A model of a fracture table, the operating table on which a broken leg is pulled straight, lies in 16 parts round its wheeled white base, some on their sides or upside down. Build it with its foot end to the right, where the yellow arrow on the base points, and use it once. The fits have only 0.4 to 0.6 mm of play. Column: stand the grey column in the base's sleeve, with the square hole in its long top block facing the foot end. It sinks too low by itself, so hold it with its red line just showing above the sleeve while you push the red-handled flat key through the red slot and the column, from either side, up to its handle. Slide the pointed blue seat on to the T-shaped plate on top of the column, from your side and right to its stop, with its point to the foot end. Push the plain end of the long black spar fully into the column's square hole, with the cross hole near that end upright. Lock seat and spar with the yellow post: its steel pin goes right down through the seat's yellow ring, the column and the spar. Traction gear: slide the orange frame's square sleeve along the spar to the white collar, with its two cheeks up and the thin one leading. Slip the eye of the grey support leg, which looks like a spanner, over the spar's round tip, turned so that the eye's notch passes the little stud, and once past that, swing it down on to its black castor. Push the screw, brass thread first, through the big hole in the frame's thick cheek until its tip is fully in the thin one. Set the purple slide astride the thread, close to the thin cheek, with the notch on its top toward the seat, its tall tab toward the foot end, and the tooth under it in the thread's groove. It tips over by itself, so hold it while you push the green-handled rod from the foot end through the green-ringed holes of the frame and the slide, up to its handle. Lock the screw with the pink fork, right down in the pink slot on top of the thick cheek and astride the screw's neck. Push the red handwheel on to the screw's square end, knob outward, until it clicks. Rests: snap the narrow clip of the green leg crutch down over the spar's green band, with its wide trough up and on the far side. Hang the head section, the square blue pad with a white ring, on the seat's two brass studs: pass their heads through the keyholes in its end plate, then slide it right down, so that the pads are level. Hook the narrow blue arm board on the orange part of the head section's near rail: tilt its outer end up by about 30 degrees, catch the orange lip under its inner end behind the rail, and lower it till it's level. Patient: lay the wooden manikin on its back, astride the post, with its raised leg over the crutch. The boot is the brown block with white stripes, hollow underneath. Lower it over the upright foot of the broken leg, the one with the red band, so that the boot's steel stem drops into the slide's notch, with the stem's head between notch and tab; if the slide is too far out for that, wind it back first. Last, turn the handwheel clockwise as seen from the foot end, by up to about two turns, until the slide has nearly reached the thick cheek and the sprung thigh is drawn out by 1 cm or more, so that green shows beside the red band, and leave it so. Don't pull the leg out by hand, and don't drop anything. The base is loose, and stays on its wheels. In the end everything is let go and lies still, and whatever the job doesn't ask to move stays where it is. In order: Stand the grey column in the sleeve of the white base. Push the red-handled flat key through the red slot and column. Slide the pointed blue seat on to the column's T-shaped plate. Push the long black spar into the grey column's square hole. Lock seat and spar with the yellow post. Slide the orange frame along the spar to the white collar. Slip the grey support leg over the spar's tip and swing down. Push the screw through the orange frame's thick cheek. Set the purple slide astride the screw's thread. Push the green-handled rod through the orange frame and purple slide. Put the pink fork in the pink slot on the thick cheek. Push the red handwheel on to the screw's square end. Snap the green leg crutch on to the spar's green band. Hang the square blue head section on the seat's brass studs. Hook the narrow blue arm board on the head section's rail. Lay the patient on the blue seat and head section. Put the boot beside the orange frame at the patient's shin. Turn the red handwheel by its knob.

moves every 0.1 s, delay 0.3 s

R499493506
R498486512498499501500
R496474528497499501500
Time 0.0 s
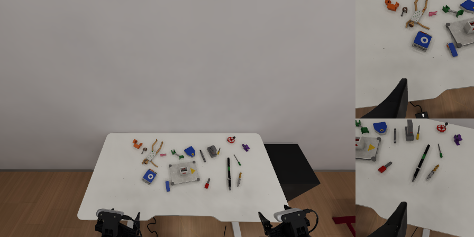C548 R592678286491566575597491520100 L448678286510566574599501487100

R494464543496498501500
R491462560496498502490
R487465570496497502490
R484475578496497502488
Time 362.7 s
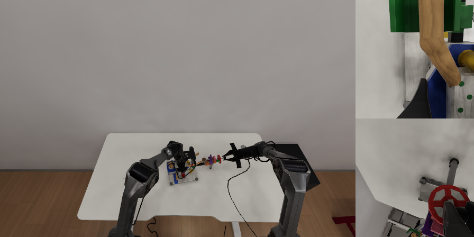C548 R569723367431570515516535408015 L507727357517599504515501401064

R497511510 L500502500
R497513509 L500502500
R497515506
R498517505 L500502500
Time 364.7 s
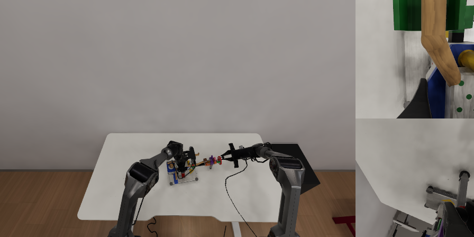C548 R568729371430569519512538408015 L507727357517599504515501401064

R500508494 L500502500
hold
R499496504 L499502500
R499496504 L499502500
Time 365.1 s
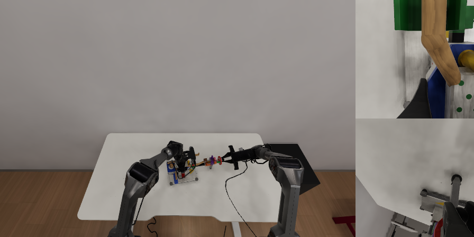C548 R569733369430570516513534407015 L507727357517599504515501401064

R500496504
R500496504
R500497503
R500497503 L499502500
R500497503 L499502500
R500497503 L500502500
R499497503 L500502500
R498497504 L499499500
R498498506 L499496500
R498497507500500500500 L500497500
R499497507 L500497500
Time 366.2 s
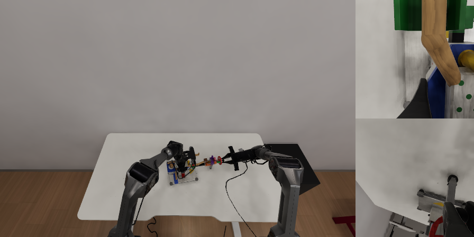C548 R569733368430570515514534407015 L507727357517598504515501401064

R499498504 L499497500
L499497500
L500497500
L499497500
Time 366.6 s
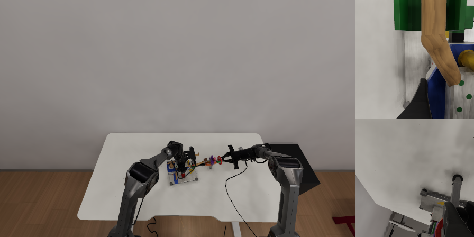C548 R568732370430570515514535407015 L507727357517598504515501401064

L499497500
L500498500
L500498500
L499498500
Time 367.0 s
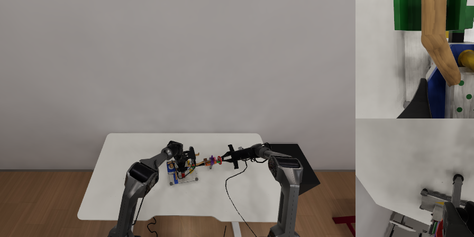C548 R568732370430570515514534407015 L507727357517598504515501401064

L499498500
L500498499
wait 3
R499499502
R498497504
R497495504
R497494504
R496493503
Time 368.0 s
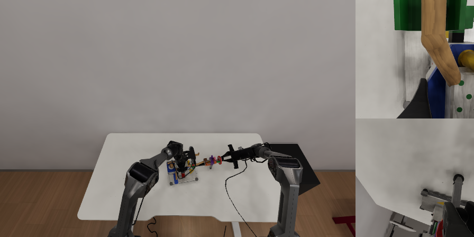C548 R568732370430570515514534407015 L507727357517598504516501401064

R496493503
R496493502
R496494501
R497494501
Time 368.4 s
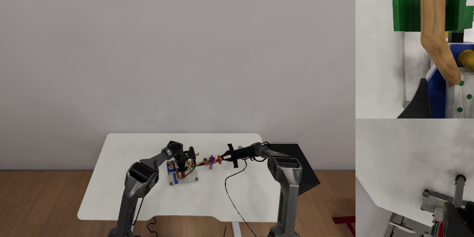C548 R568732371431571515515534407015 L507727357517599504516501401064

R497494501
R496494501
R497495500
R497495500
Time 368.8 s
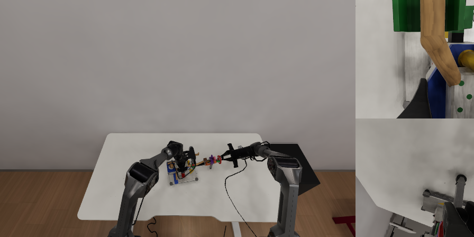C548 R568732372431571515514533407015 L507727357517599504516501401064

R497495500
R497496500
R497497499
R497498499
R498498499
R498499499
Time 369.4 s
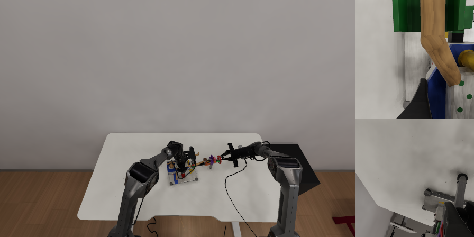C548 R568731372431571515514534407015 L507727357517599504516501401064

R498500499
R498500499
R498500499
R498500499
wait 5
R499500499500500501514
R499500499500500501513
R503501500500500499508
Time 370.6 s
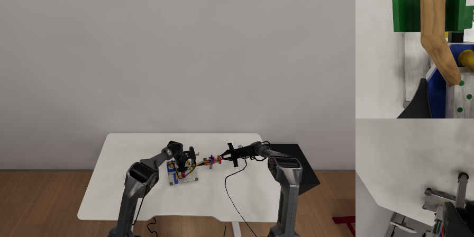C548 R568730372431571515514534407015 L507727357517599504516501401064

R512505504501502497500
R520498503501503497500
R527492502501503496500
R527488498501502496495
